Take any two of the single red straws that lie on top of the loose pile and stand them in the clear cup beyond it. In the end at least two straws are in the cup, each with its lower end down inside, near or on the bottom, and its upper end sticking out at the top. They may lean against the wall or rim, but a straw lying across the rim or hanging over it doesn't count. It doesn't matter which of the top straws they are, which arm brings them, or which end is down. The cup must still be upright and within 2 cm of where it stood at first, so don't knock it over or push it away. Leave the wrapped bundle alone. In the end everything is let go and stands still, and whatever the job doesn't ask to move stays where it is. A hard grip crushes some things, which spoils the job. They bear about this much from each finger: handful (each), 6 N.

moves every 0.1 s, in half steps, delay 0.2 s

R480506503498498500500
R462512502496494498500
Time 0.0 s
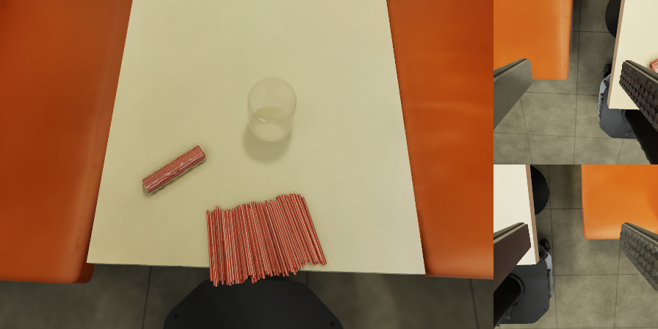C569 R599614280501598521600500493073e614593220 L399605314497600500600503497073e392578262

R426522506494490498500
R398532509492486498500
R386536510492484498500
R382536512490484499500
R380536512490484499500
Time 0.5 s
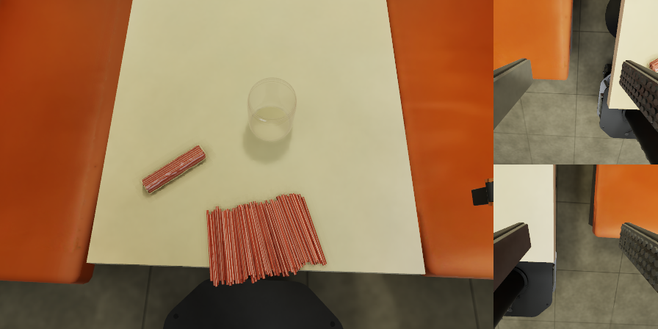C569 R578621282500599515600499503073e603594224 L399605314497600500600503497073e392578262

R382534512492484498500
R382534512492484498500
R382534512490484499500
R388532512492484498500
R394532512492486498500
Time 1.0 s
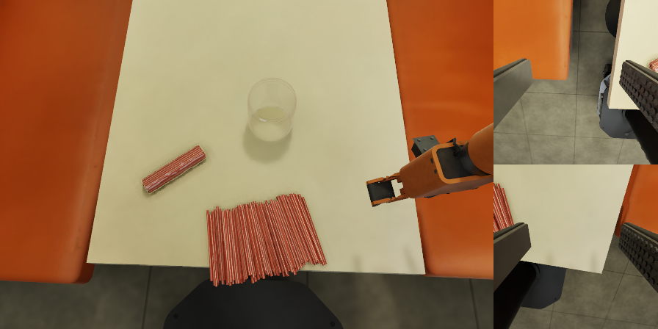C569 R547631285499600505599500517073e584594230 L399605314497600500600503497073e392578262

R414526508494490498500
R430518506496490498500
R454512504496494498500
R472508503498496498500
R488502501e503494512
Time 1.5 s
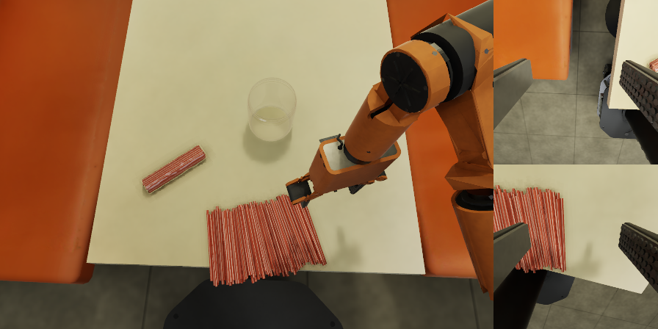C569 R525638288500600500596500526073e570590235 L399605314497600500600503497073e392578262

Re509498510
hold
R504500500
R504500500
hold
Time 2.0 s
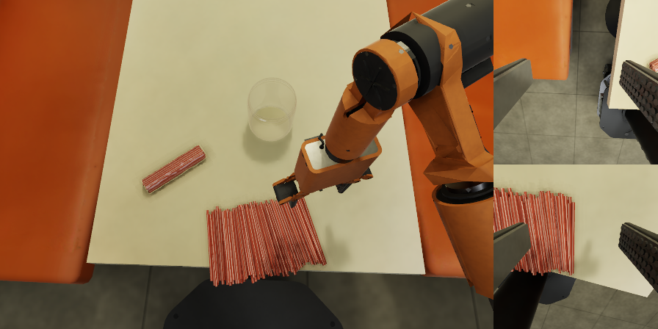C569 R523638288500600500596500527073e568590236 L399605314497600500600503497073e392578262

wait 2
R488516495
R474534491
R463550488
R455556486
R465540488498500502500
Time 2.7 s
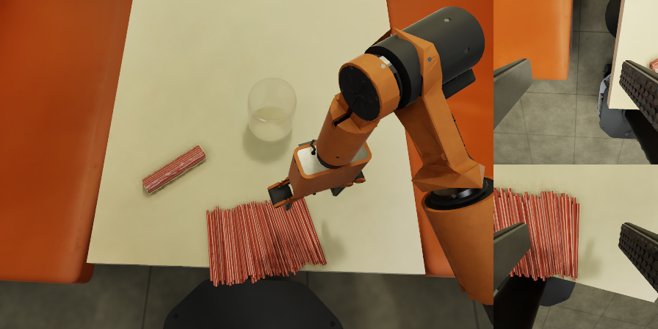C569 R519644287501600500596499527073e567590234 L399605314497600500600503497073e392578262

R478524491
R490512497e506500506
R498504498e510498507
hold
hold
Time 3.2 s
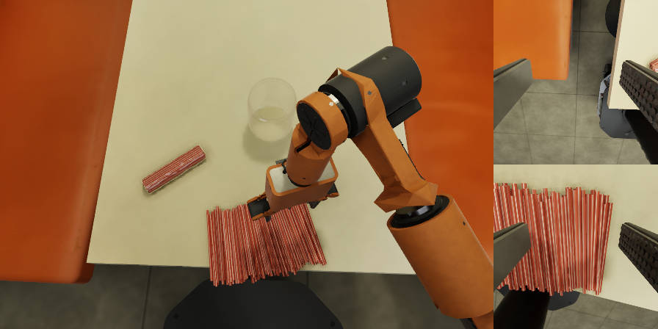C569 R513650284500600499596501527073e564591232 L399605314497600500600503497073e392578262

hold
R503500510500496500460
R503500520502494498460
R507504518502496498460
R509510510500498500467
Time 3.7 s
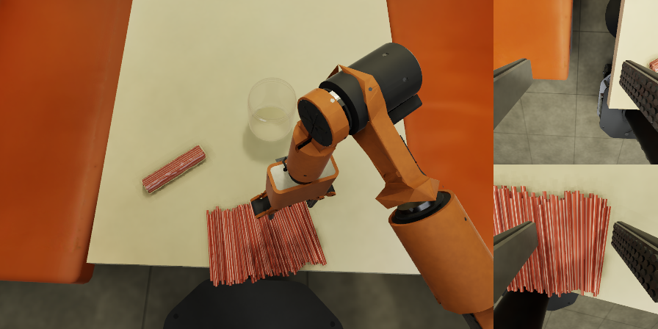C569 R514651287501600500596499528044e565591233 L399605314497600500600503497073e392578262

R506512506500500500486
R506512504
R504508502e514500507
Re513498509
hold
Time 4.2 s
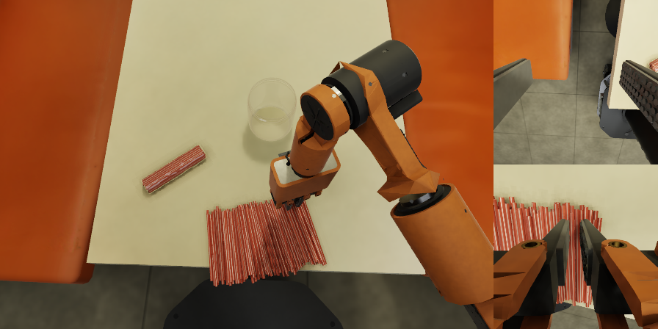C569 R516653288501600500596499530009e566590234 L399605314497600500600503497073e392578262

hold
hold
R500504500
R500506500
R502506500
R502508500
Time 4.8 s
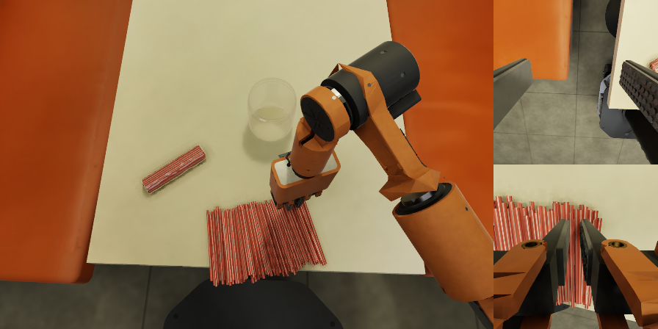C569 R516654289501600500596499530009e567590235 L399605314497600500600503497073e392578262

R500506498
hold
hold
hold
R500504500
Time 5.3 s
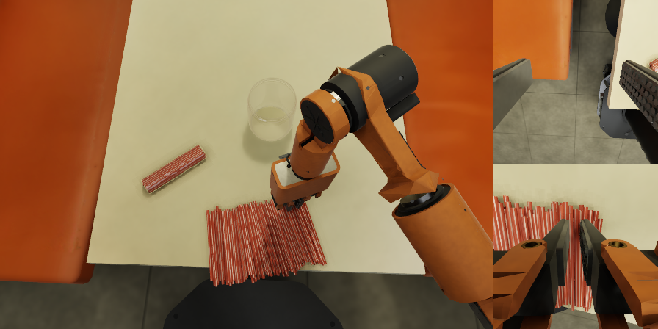C569 R516654288501600500596499530009e568590235 L399605314497600500600503497073e392578262

R500508500
R500508500
R500508500
R502504500
hold
hold
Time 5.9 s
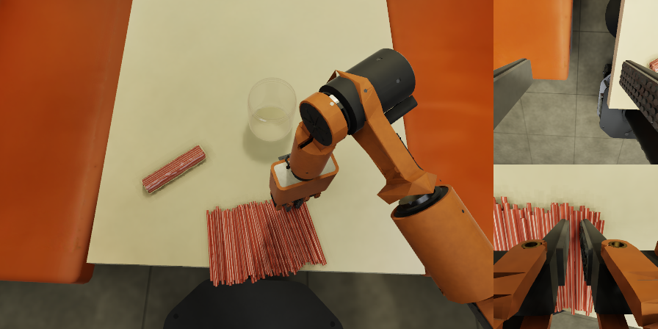C569 R516656289501600500596499529009e568590235 L399605314497600500600503497073e392578262

hold
R500502500500500500496
hold
hold
hold
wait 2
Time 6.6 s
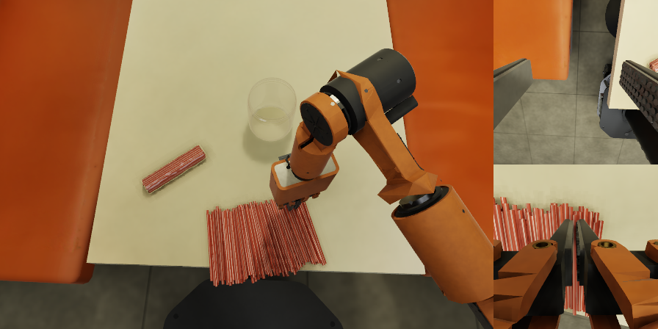C569 R516656289501600501595499530002e569591233 L399605314497600500600503497073e392578262

R500498500506500504500
R500496500514500505500
R502494498524500507500
R502492498533500510500
R502492496535500510500
R502492496535500510500
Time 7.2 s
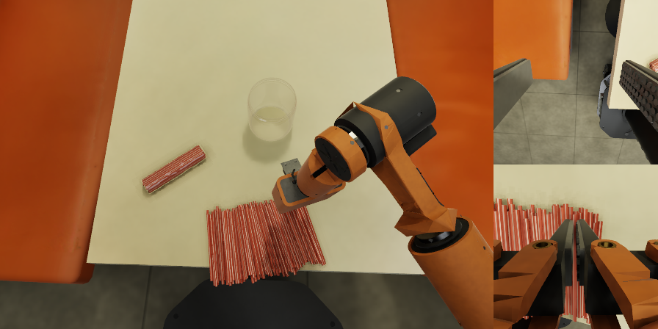C569 R515654289494598518595500530002e574596225 L399605314497600500600503497073e392578262

R502490498535500510500
R502490500535500510500
R492460534531494510500
R484432569524490509500
R479416589522490509500
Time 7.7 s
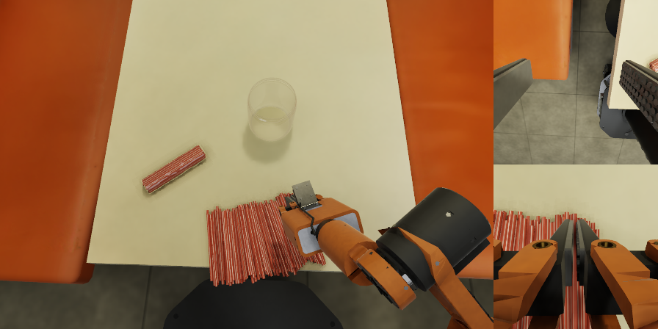C569 R515650291485587546595500531002e585601211 L399605314497600500600503497073e392578262

R475414589520490509500
R473420594520490509500
R473426600518492507500
R475434595514494505500
R473436592514492505500
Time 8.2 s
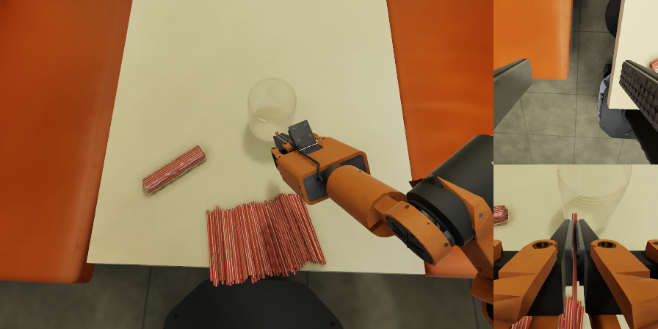C569 R509629316475575561592500539002e587598223 L399605314497600500600503497073e392578262

R478446575512494505500
R483456559510496505500
R488472539506496504500
R493482526504498502500
R497490512
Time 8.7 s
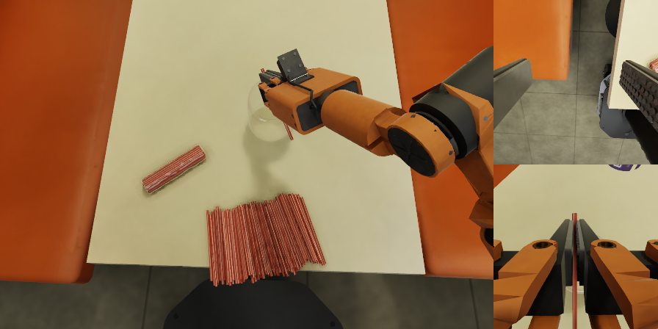C569 R504617334468568566590500544002e586593234 L399605314497600500600503497073e392578262

R498496504
hold
hold
R497490510508500504500
R491480518514500505500
R484472531525500513500
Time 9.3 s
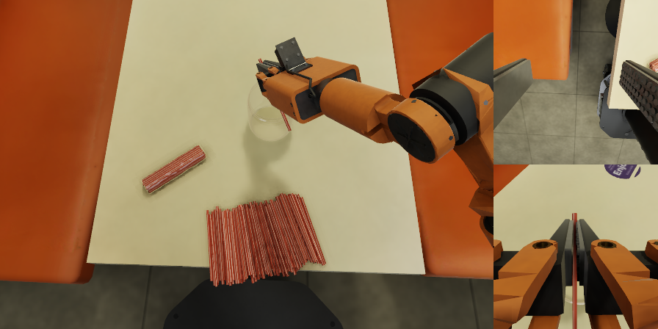C569 R502615336466565568590500544002e586593234 L399605314497600500600503497073e392578262

R480462545537500518500
R491496522541500520500
R502528498541500520500
R509556482537500518500
R509564478535500516500
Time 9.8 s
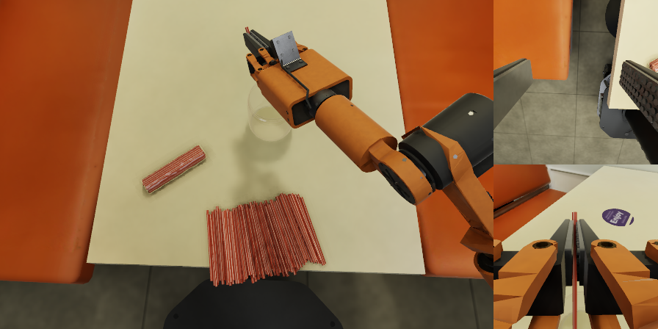C569 R499611343459534585590500544002e588598222 L399605314497600500600503497073e392578262

R509564476527500513500
R505556478523500511500
R503536486516500507500
R501526488508500506500
R502510496
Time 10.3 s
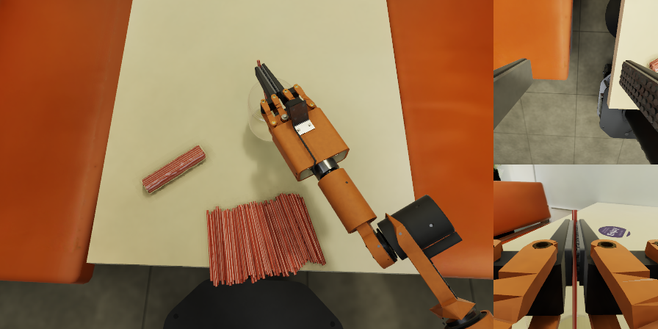C569 R502626338457508590590500543002e582603201 L399605314497600500600503497073e392578262

hold
hold
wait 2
R500498500500500500510
R500498500500500500510
R500500500500500500508
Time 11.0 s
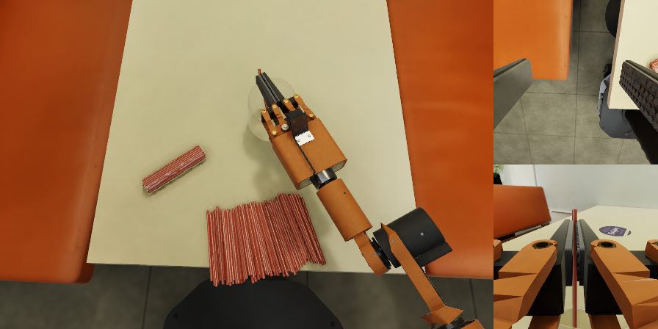C569 R503627338457506590590500543004e579603199 L399605314497600500600503497073e392578262

hold
hold
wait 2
R507492484
R516484467
R520490453486500495500
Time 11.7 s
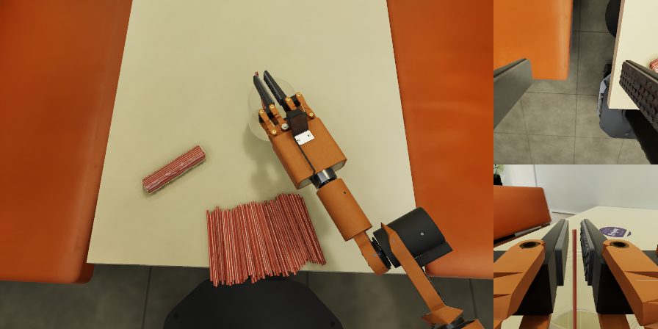C569 R503625335457505590590500543011e583603198 L399605314497600500600503497073e392578262

R521494447473502487500
R516502453463504482500
R508508464457506480500
R506506468457506480500
R504506466455504482500
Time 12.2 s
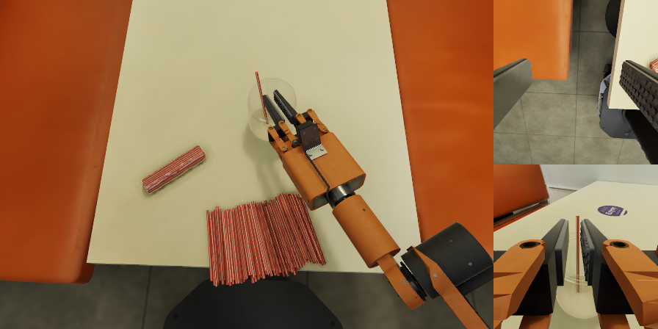C569 R507625325462534586592500540011e591603198 L399605314497600500600503497073e392578262

R502510466455504482500
R502512464455506480500
R502526454455506482500
R499536448455504484500
R501544444453504484500
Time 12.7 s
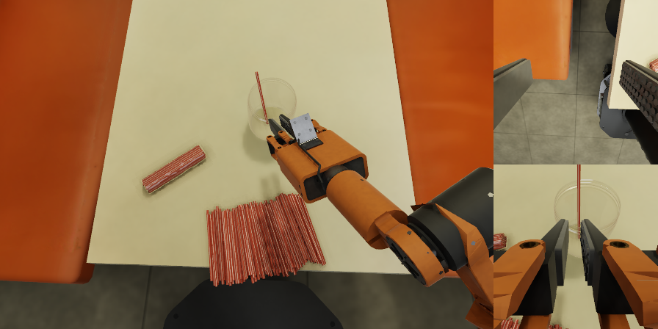C569 R509630314476572565594500535011e583601213 L399605314497600500600503497073e392578262

R499542446453504484500
R499542446455504484500
R501542446455504484500
R501540448457504486500
R499536452461504488500
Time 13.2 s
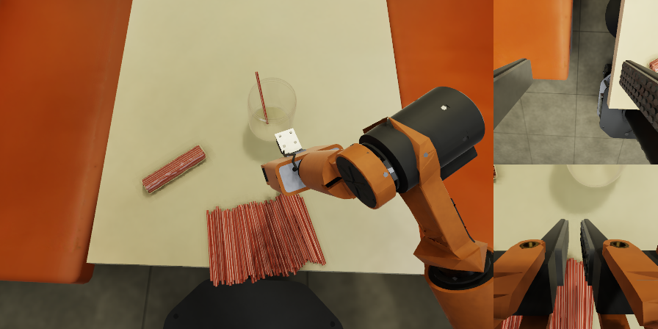C569 R510643299491595528595500531011e568595225 L399605314497600500600503497073e392578262

R500528462469504490500
R500522470476502491500e486476537
R503518482484500495500e500484530
R506516494492500496500
R506516498
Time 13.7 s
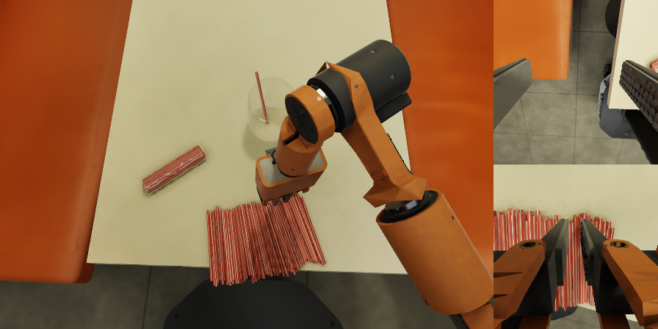C569 R510650289499600502596500530011e561590233 L399605314497600500600503497073e392578262

R508514500
R504508502
Re509498510
Re507498510
hold
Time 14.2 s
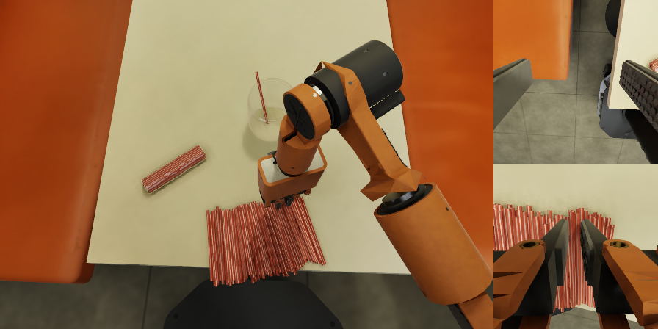C569 R511653289500600500596500529011e562589234 L399605314497600500600503497073e392578262

hold
hold
R502504500
R504506500
R504508500
R502508500
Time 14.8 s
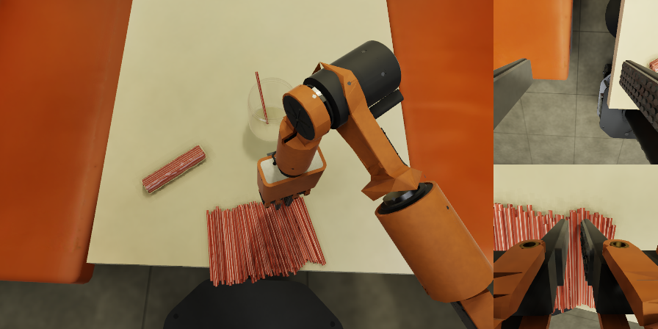C569 R511653289500600501596500529011e563589235 L399605314497600500600503497073e392578262

R502504500e509498510
Re509496510
hold
hold
hold
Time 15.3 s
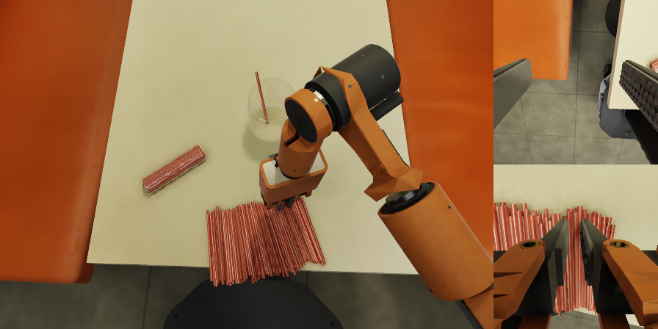C569 R512655289500600500596500530011e565589235 L399605314497600500600503497073e392578262

R500506500
R500510500
R500508500
R500506500
R500504500
Re507496510
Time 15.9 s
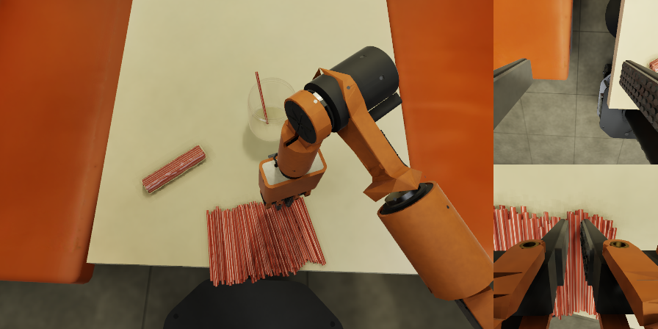C569 R511656289500600501596500529011e565589236 L399605314497600500600503497073e392578262

Re506496508
hold
hold
hold
R500502498498500500495
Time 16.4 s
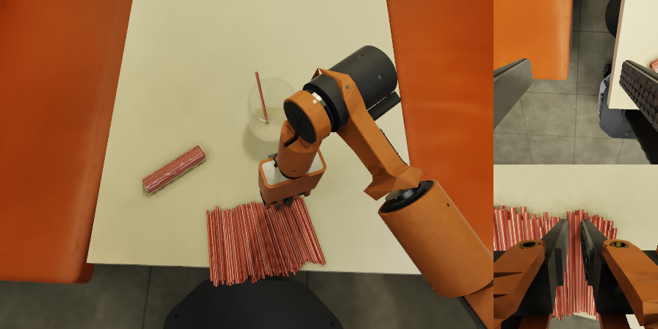C569 R511656289500600501596500529011e565589236 L399605314497600500600503497073e392578262

R500502498498500500495
hold
hold
hold
hold
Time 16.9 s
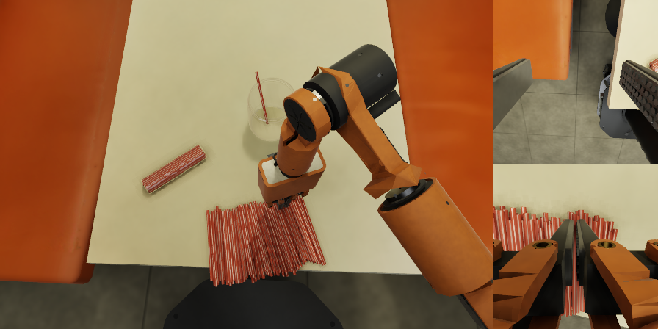C569 R511656289500600500595500530002e566590235 L399605314497600500600503497073e392578262

R500498500508500502500
R500496500516500505500
R502496498524500507500
R504494498532500508500
R504494496535500510500
R504494496535500510500
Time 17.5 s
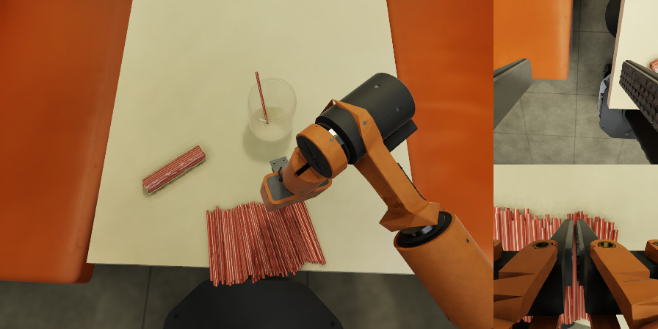C569 R511654290494598518596500530002e572595227 L399605314497600500600503497073e392578262

R502492498535500510500
R502490498535500510500
R502456530530506506500
R499426560524512505500
R494408578524516505500
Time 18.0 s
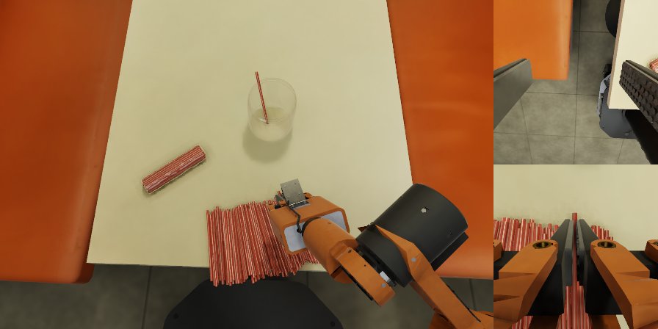C569 R512650292488587547596499527002e582601213 L399605314497600500600503497073e392578262

R494408580522516505500
R493420593520514505500
R493432604518512503500
R493440602516510501500
R493442596514510503500
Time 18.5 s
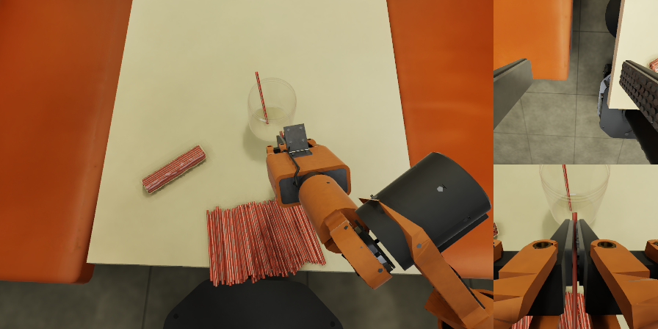C569 R511628316492576565599499513002e576598222 L399605314497600500600503497073e392578262

R494452578512508503500
R493460562510506501500
R496474542506504500500
R497484528504504502500
R499494512
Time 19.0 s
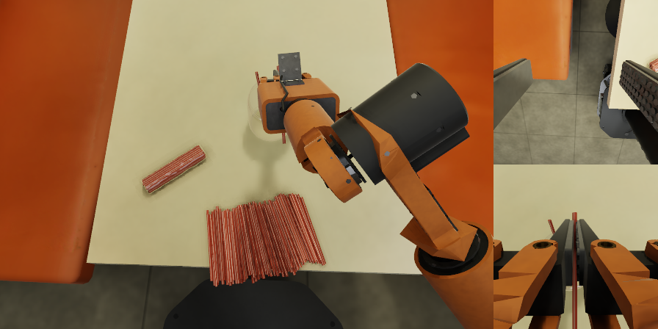C569 R510617335496569572600499507002e571592233 L399605314497600500600503497073e392578262

Re507496510
Re508498508
hold
hold
hold
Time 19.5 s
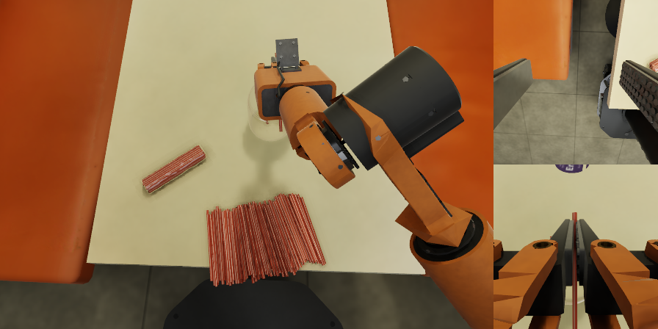C569 R509615337496567574600500505002e571591235 L399605314497600500600503497073e392578262

R499492510508500500500
R499484520516500499500
R498472538530498500500
R497464550542498500500
R499496526546500500500
R500528498546500502500
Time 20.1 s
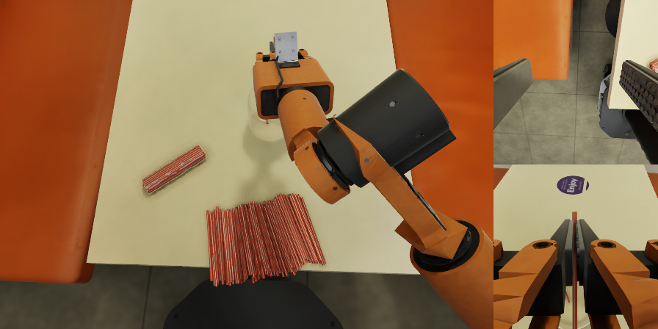C569 R508610344495551586600500506002e574593231 L399605314497600500600503497073e392578262

R501554482542498500500
R501562478538498498500
R501560476532498498500
R497554478526498499500
R497538484518498497500e470506468
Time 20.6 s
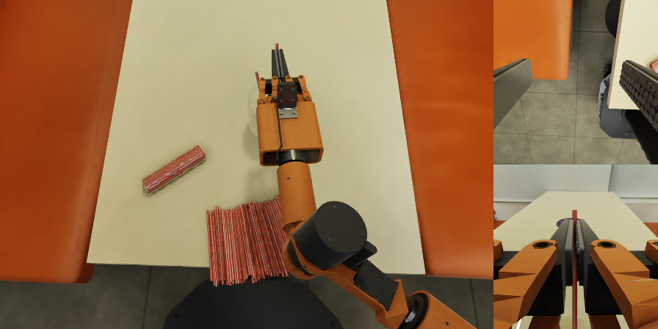C569 R510622342496515599600501504002e578599218 L399605314497600500600503497073e392578262

R497522490512500495500e468506468
R498512494
hold
hold
hold
